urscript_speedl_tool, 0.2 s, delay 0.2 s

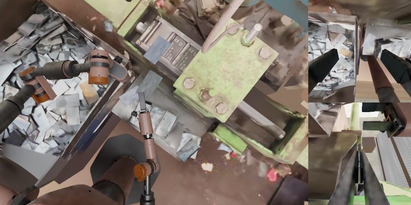R -52 1066 115, -16 0 99, 0 -100 0, 2. L -159 1042 204, 0 100 0, 84 0 -54, 78. Camera 1329, 0 100 8, 100 0 0

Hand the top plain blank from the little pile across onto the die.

speedl(in_tool([-0.167, -0.009, 0.153, 0.04, -0.07, 0.02]), a=5) # right
rq_move(255) # right
speedl(in_tool([-0.047, -0.128, 0.020, 0.00, 0.00, 0.00]), a=5) # left
rq_move(0) # left
